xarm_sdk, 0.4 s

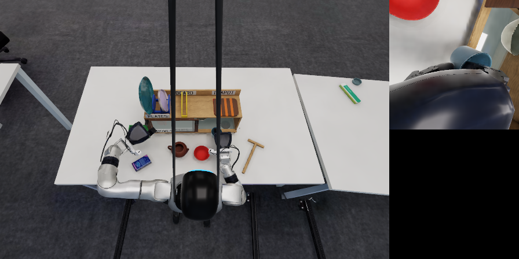R 325 -113 84, 51 9 -86, 79 35 51, 2, tips -18 76 115, -17 94 116, -53 46 56. L 274 244 180, 46 -8 -89, 40 -87 28, 37, tips 9 61 124, 14 113 123, 51 52 62. Camera -139 14 1049, 46 0 -89, 4 -100 2
right.set_servo_cartesian([324.6, -113.2, 84.3, 149.4, 6.0, 110.6])
right.set_gripper_position(18)
right.move_thumb(-17.9, 76.2, 115.3)
right.move_index(-17.0, 94.4, 115.9)
right.move_middle(-52.7, 46.4, 55.8)
left.set_servo_cartesian([274.4, 244.0, 179.8, 162.5, -21.5, 31.1])
left.set_gripper_position(335)
left.move_thumb(9.2, 60.8, 124.4)
left.move_index(14.3, 113.0, 122.8)
left.move_middle(50.8, 52.1, 61.8)

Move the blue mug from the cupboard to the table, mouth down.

right.set_servo_cartesian([321.4, -98.8, 88.2, 149.0, -7.2, 113.6])
right.set_gripper_position(0)
right.move_thumb(-17.9, 76.1, 115.3)
right.move_index(-17.0, 94.5, 116.0)
left.set_servo_cartesian([272.6, 199.8, 179.2, 159.7, -19.9, 24.2])
left.set_gripper_position(615)
left.move_thumb(10.9, 54.7, 125.0)
left.move_index(15.6, 118.4, 123.4)
